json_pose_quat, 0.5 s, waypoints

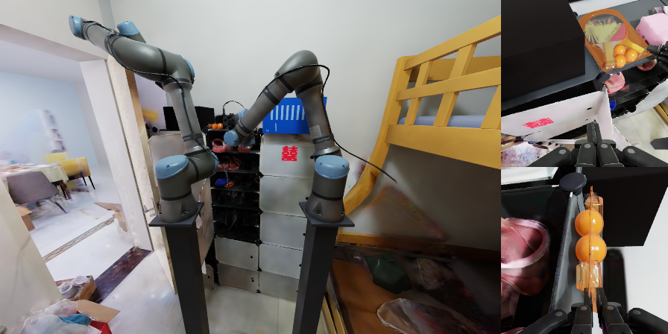R 561 158 343, 88 45 -17, 17 6 98, 8. L 439 472 527, 50 -31 -81, -53 -85 0, 0. Camera -562 6 387, 95 0 -30, 0 -100 0
{"right": {"position": [0.561, 0.158, 0.343], "rotation": [0.329, 0.407, 0.648, 0.553], "gripper": 0.008}, "left": {"position": [0.439, 0.472, 0.527], "rotation": [0.086, 0.915, -0.261, 0.297], "gripper": 0.000}}

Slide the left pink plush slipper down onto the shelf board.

{"right": {"position": [0.562, 0.158, 0.339], "rotation": [0.312, 0.421, 0.681, 0.512], "gripper": 0.017}, "left": {"position": [0.439, 0.472, 0.528]}}
